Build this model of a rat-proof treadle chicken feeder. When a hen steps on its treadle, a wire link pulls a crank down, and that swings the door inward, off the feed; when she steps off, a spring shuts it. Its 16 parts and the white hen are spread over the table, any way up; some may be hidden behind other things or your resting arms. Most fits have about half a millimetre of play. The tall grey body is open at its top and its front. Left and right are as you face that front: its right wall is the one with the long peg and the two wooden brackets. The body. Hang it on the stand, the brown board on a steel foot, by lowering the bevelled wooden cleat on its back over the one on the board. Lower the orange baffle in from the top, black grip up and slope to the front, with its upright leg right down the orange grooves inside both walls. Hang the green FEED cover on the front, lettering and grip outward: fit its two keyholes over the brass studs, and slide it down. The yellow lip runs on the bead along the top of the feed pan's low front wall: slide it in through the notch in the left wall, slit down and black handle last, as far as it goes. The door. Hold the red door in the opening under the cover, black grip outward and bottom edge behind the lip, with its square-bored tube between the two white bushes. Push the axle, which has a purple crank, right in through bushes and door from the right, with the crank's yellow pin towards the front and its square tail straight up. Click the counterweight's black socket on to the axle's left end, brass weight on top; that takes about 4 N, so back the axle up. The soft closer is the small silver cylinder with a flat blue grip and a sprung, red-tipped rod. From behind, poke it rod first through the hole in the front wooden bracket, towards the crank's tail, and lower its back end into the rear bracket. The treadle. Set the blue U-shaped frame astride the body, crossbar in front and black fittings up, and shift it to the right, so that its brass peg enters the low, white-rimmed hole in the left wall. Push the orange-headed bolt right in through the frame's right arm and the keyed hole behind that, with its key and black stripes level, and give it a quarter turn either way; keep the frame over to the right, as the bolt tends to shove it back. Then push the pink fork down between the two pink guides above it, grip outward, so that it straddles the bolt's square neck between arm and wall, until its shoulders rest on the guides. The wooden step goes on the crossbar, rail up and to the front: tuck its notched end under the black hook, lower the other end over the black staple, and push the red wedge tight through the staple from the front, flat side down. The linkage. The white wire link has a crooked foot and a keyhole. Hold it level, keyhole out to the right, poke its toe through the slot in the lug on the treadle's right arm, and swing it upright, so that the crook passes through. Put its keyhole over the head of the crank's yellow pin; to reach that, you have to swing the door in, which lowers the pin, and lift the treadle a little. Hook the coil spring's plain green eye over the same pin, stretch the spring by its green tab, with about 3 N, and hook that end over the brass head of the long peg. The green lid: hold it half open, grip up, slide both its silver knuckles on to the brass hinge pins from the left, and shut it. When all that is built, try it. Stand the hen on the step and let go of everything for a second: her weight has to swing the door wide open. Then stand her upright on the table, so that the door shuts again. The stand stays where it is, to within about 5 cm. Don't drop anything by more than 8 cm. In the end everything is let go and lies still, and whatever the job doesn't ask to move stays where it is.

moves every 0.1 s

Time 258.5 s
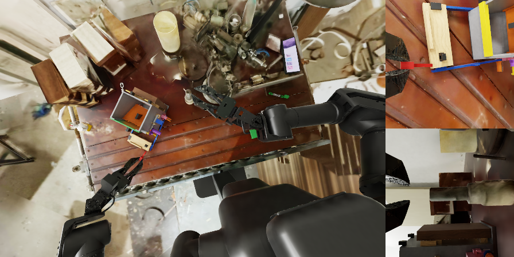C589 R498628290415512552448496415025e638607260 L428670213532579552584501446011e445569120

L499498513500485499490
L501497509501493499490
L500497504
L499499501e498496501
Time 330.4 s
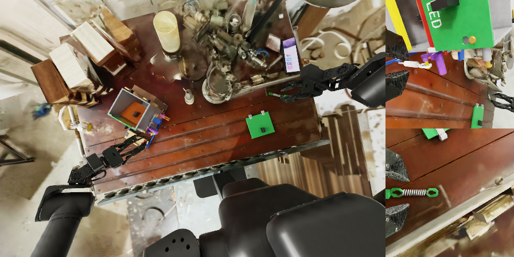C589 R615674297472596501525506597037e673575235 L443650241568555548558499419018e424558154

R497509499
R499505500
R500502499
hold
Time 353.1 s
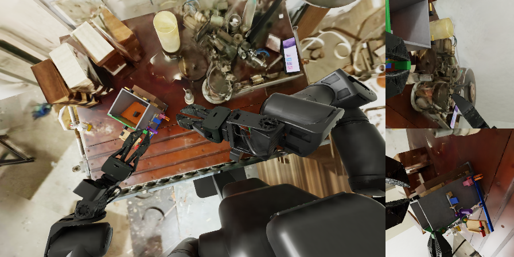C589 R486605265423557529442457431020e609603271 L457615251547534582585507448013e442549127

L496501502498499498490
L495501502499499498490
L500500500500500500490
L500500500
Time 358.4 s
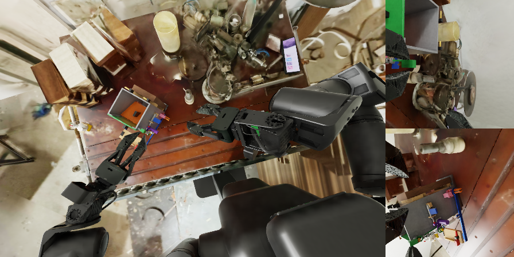C589 R499613263433571522442469425052e616597273 L453614247546536581587499451020e445546125

R556524508500495478500 L489490484
R557524508498497477500 L491493489
R558524507496499477500 L495495495
R557523506494500477500 L498496499
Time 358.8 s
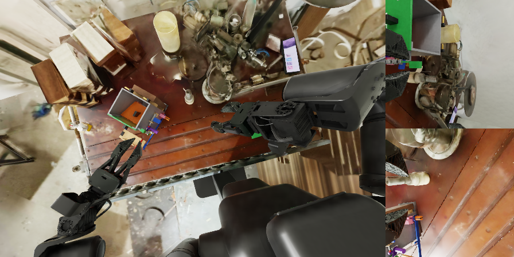C589 R523624264459590514439484423054e624588274 L450613243545536582588499452020e448545123

R558523505491503478500 L500496501
R558522504490505479500 L500497501
R559523501489506479500e521478497 L501497501
R558523499488508480500e521478496 L501497501
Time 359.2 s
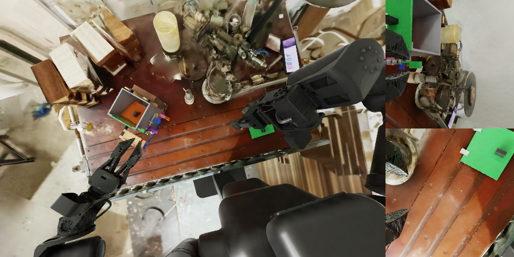C589 R546634263489599500431492428054e631582273 L450613243545536582588499452020e448545123

R559522500488510481500 L501497501
R559523497487512482500 L501497501
R558525493486514484500 L501497501
R557527490485516486500e530496483 L500497501
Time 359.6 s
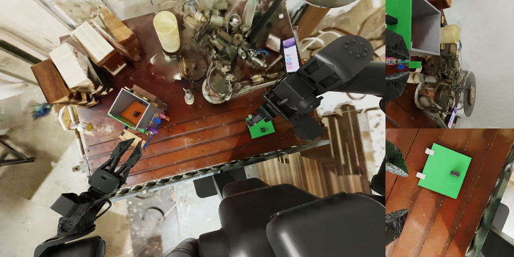C589 R569643261512597480418498442054e641580269 L450613243545536582588499452020e448545123

R556530487486519489500e535495478 L500498501
R555530487488522491500
R541527489491520495500
R528524490495516498500
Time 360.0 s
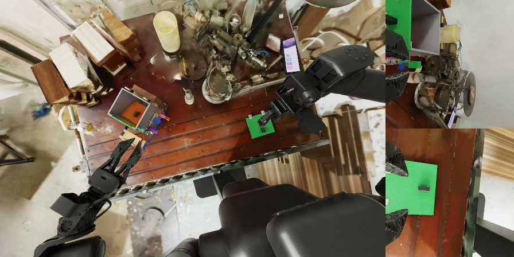C589 R587654257513592462406499466054e654580260 L450612243545536582588499452020e448545123

R513513494498508499500
R506504497e504496497
Re500495501
hold
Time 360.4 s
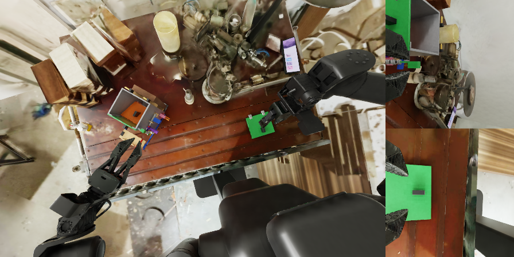C589 R590657255512591460404500471054e656579258 L450612243545535582588499452020e449545123

hold
hold
hold
R501508496500500500482
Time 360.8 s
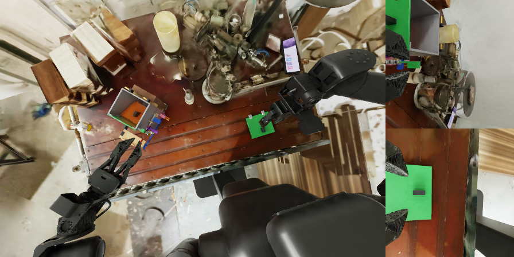C589 R590657256512591461404500471052e656579258 L450612243545535582588499452020e449545123

R502517492500500501482
R504522488499500500485
R505522488499500500494
R504520488
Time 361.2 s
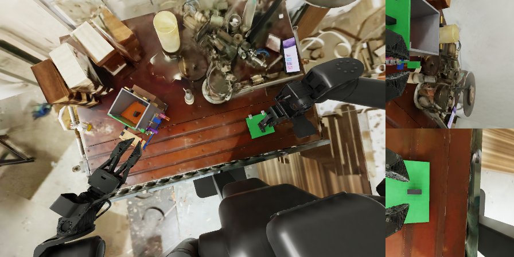C589 R590665253511592461404499471037e657581257 L450612243545535582588499452020e448545123

R505519489
R504516490
R503513492
R502510495
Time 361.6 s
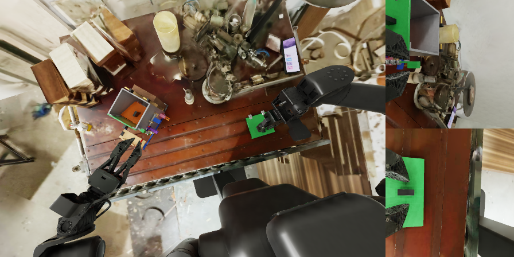C589 R591671250511591461404499470037e657583256 L450612243545535582588499452020e448545123

R502507496
R501504497
R501502498
hold
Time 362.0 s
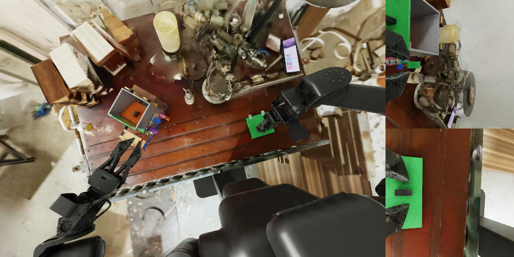C589 R592672249511591461404499471037e657584256 L450612243545535582588499452020e448545123

hold
R500501499499500500463
R500501499499500500463
R500500499500500500473
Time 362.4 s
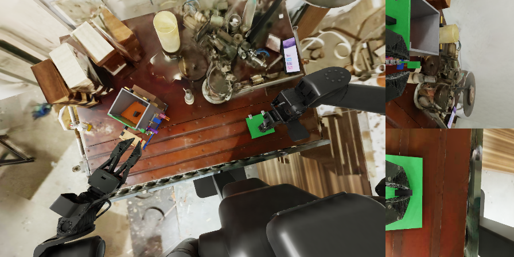C589 R592672249511591460404499471010e657584256 L450612243545535582588499452020e448545123

R500500499500500500491
R500500500500500500490
R501500500500500499490
hold
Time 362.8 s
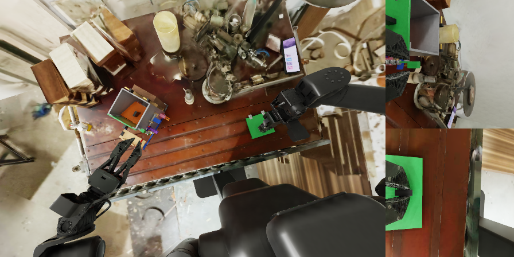C589 R592672249511591460404499470010e657584256 L450612243545535582588499452020e448545123

hold
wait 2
R499492500
R499483500
R485476501500506503490
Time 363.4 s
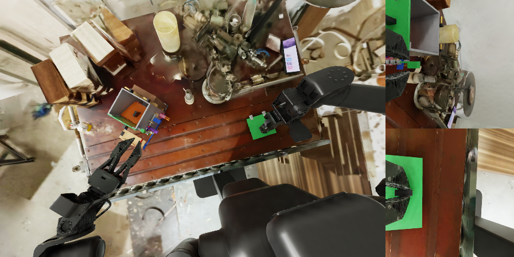C589 R591668248511591459404499472010e657583256 L450612243545535582588499452020e448545123

R472473502499513505490
R456479501498515505490
R446486501498514504490
R440491499498511504490
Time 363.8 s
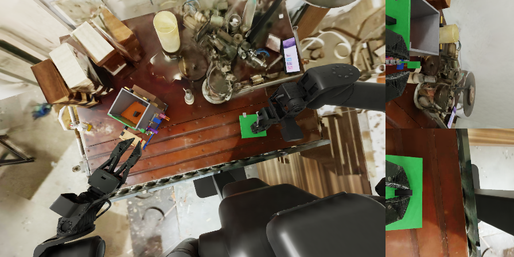C589 R573661248497589455400493493010e654583259 L450612243545535582588499452020e448545123

R439493499499509503490
R439495498499508501490e464520522
R438496497499508500490e459523520
R437500494499508499490
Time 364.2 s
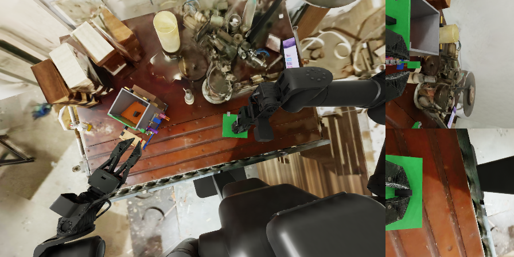C589 R548660247491589455401493508010e639589268 L450612243545535582588499452020e448545123

R437502493500508499490
R438505492501509498490
R439508491502509496490
R451515490502508496490e450523503
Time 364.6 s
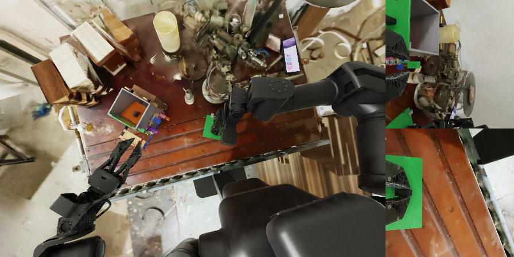C589 R525663245489590459403498522010e619595273 L450612243545535582588499452020e448545123

R463521489502507497490e462524496
R481520490500504499490
R494515495
R500508500
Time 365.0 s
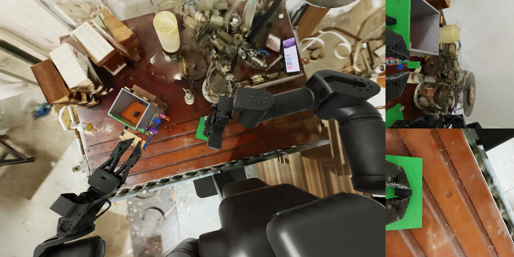C589 R518670242489591460404500527010e610601272 L450612243545535582588499452020e448545123

R500503501
hold
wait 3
R499502500
R499504500
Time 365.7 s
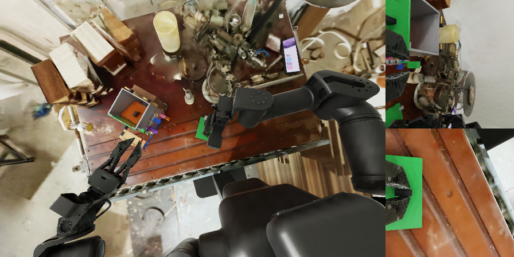C589 R518670242488591460404499527010e610601272 L450612243545535582588499452020e448545123

R500505500
R500505500
R500504499
R500503499
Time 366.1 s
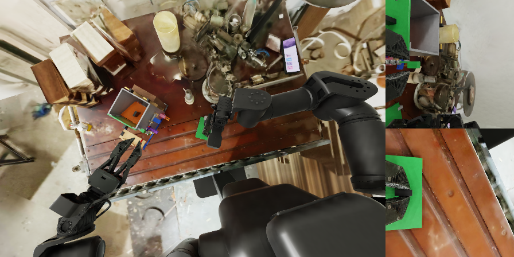C589 R518672243488591460404499527010e610602271 L450612243545535582588499452020e448545123

R500502499
R500500500
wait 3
R500500500500500500520
R500500500500500500520
R500500500500500500517
R500500500500500500507
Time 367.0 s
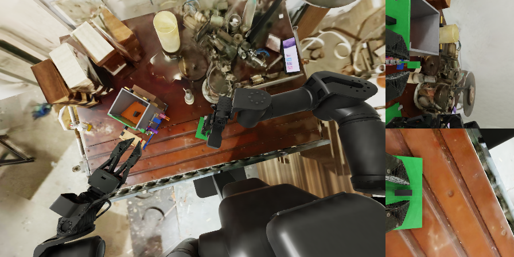C589 R518672243488591460404499527027e610602271 L450612243545535582588499452020e448545123

hold
hold
hold
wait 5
R501494502 L510510498495505502536
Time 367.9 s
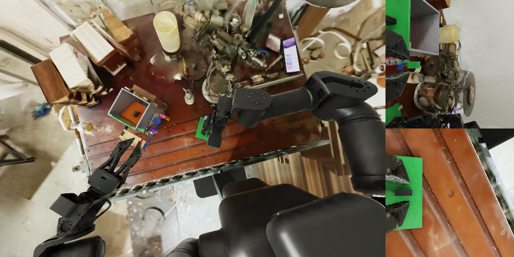C589 R518672242488591460404499527028e610601272 L450613243546536581587499451024e448544123

R502488505 L520520496489509504536
R502480510 L535533492486514505527
R502476512 L544542490485518505511
R502479511 L548545488489518502500
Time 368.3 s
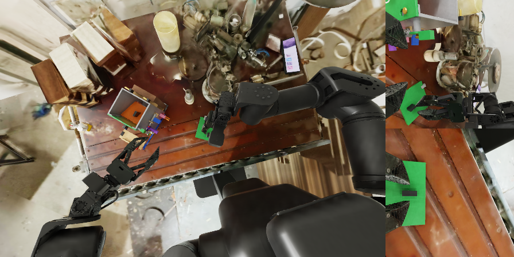C589 R519665245489591460404500526028e611599273 L464627240558553562575494435054e442544130

R502484509 L548543488493518500500
R501492505 L548544487496516497500
R500497503 L549544487500514494500
L549542485503510490500
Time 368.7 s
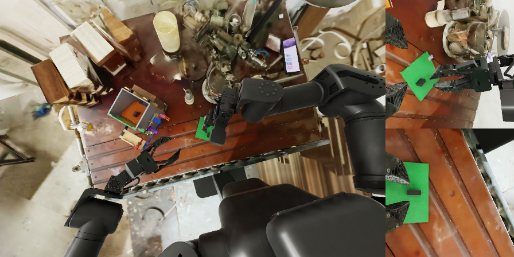C589 R519662247488591460404499527028e612597273 L484643236572551547559491419055e431554141

L549541484505507487500
L545536484506501486500
L541532484506496486500
L533525485505492489500
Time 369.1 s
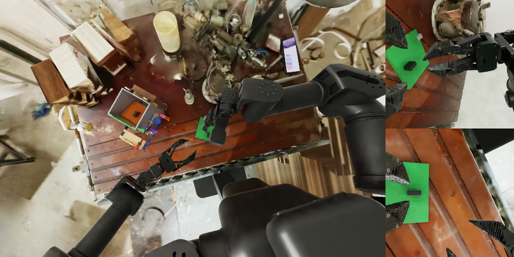C589 R519662247488591460404499527028e612597273 L501655233579530553558491419055e423571154

L527520486504490491500
L521514489503490493500
L517513489501490495500
L513510492501488497500
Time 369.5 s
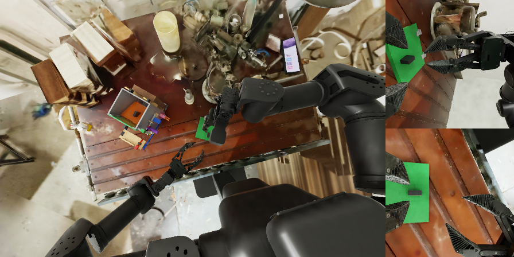C589 R519662247488591460404499527028e612597273 L508660231571520567570491429055e422583162

L513508492501488498500
L512507493500488499500
L510506494500487499500
L510506494499486501500
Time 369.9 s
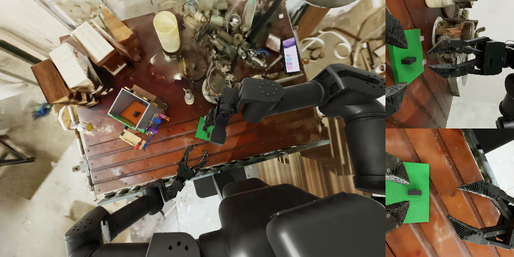C589 R519662247488591460404499527028e612597273 L511663231556519581583493444055e424591166

L510506494498485502500e506517497
L508505495497483504500e507517495
L506506496495482506500
L507504496496486505500
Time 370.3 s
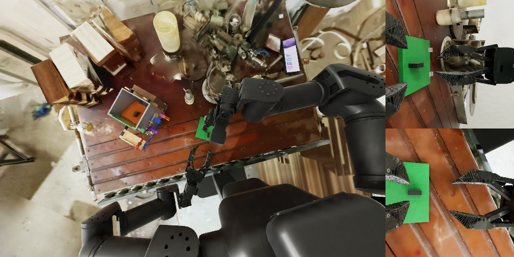C589 R519662247488591460404499527028e612597273 L513666230533526591594498467055e426598165

L506502498497489504500
L504501498498494502500
L503499498
hold
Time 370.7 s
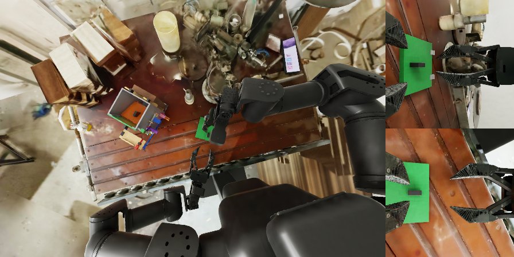C589 R519662247488591460404499527028e612597273 L514666230525528592596500474055e428602166

hold
hold
L502503508500500500482
L505506518500500500482
L507506523500500501485
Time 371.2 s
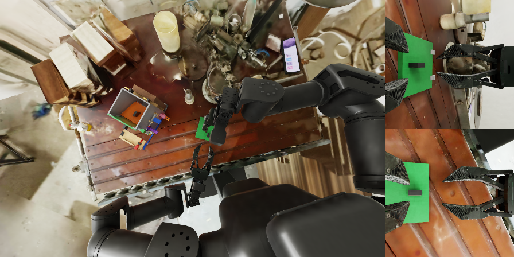C589 R519662247488591460404499527028e612597273 L515668234525529592597500474041e428604168

L507506523501500501494
L507504522
L506505521
L504504517
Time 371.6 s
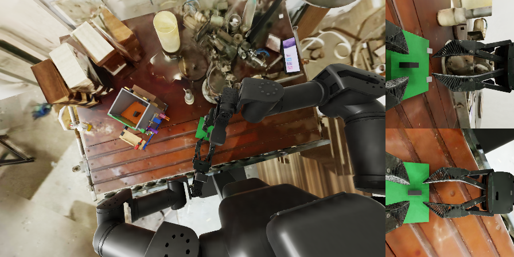C589 R519662247488591460404499527028e612597273 L518670242525529592597500474038e430608172

L504503515
L503502510
L502501508
L501501504
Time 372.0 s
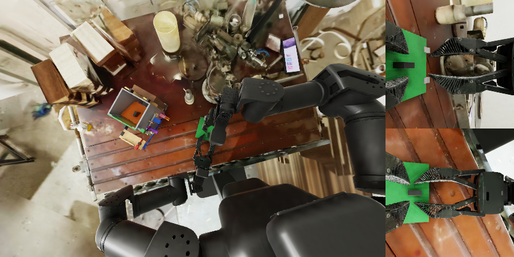C589 R519662247488591460404499527028e612597273 L518671245525529593597500474038e431609174

L501500502
hold
hold
L500500501500500500463
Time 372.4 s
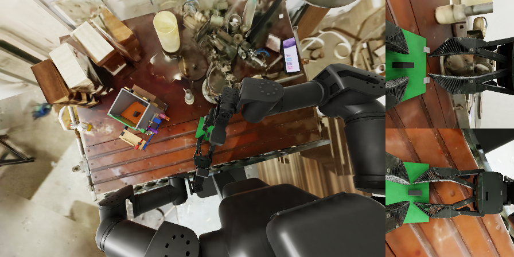C589 R519662247488591460404499527028e612597273 L519671245525529593597500474033e431609174

L500500501500500500463
L500500501500500500473
L500500500500500500492
L500500500500500500491
L500500500500500500491
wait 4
R494490508505501505500 L500491500
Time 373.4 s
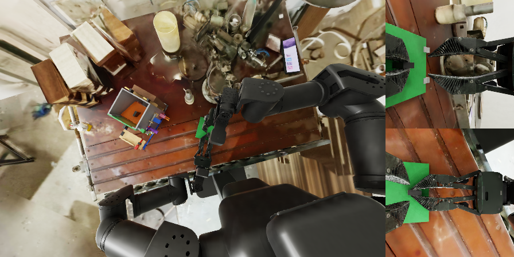C589 R519661247487591461404498527028e613597273 L519671246525529593597501474010e430608174

R487481517510503510500 L500481500
R480470528516505515500 L499470504504506500491
R477464534519505519500 L497464506507513501491
R476460535520505520500 L490465509509517505491
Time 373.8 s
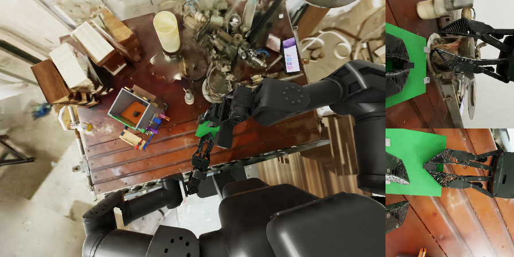C589 R510649259463592484410469529028e618593274 L519660247537524590592504461010e426598170

R477461535519506519500 L487466511510519507491
R477461533519505519500e512502497 L482467512510518510491
R477461534520505519500e510505496 L480466512509517512491
R477464532519505519500 L477466512506515513491
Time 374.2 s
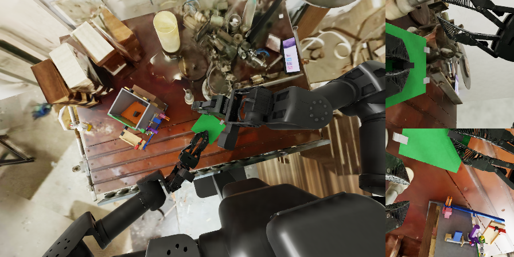C589 R499632274438577514426437522028e623592273 L513648249557522579576521439010e422579161

R477464531518505519500 L475466513504513514491
R477465531518506519500 L472465513502512516491
R477466531519506519500 L469464513501510516491
R477467529518505518500 L465462515499507517491e514455475
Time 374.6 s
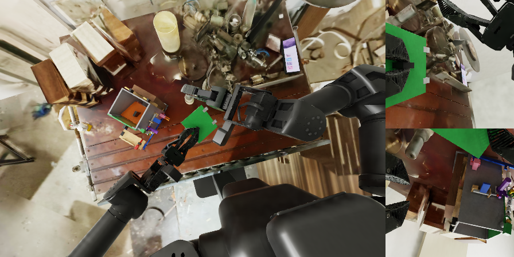C589 R489614288421548538450414505028e622595272 L501636253564536568559535427010e425562149

R477468530518505518500 L463462515497506518491e515458479
R476467531518505518500e485520495 L465464513494504517491
R476470530518505518500e480523494 L463465515494500515491
R480477524514504515500 L464465516494497513491
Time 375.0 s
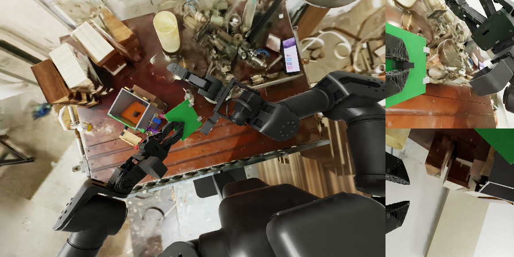C589 R479599301416512553475405483028e617600271 L485623258556557561549537421010e431550143

R485486517509503510500 L463467517492495511491
R492494508504501505500 L463467518491494507491
R497501501 L460466521491492505491
R499502499 L458467522490489502491
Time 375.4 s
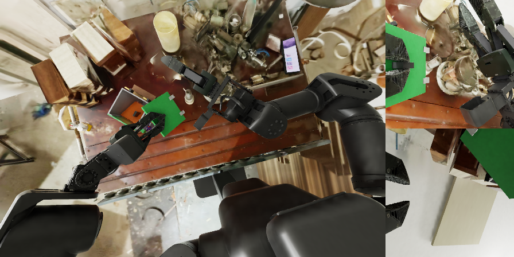C589 R477596305416504554481404477028e613602271 L469611264544571555555527421010e430549145

R499502500 L458467523490487499491
R499502500 L455470524491486494491
R499502499 L454471525492485490491
R499502499 L448479521492482487491
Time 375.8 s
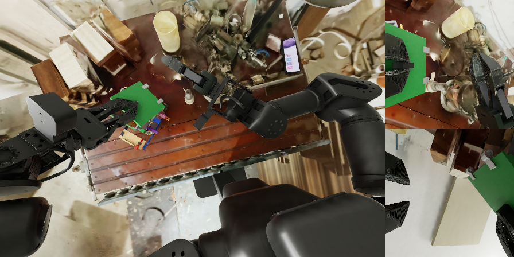C589 R477596305416504554481404478028e613602271 L450600272540574554573510432010e425553155

L446483518493480486491
L456496506496482492491e499497504
L469505497498486499491e506485489
L482508493498493502491
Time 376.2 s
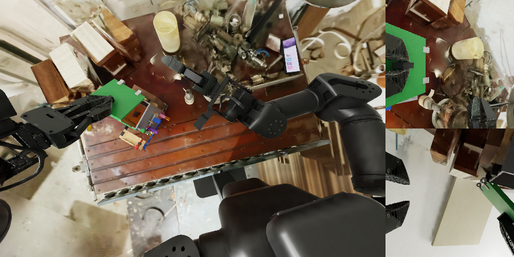C589 R476596305416504554481404478028e613603271 L435599274534574558586500450010e424553157

L494504496
hold
hold
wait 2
L500503498
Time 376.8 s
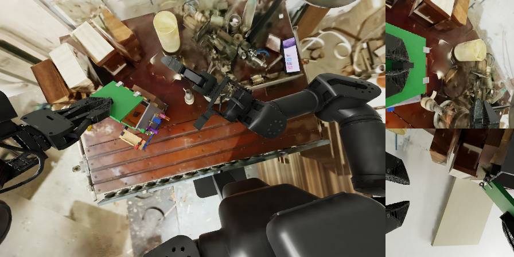C589 R476596305416504554481404478028e613603271 L434599273533574558587500450010e425552156

L500505497
L500505496
L502503497
L501501498
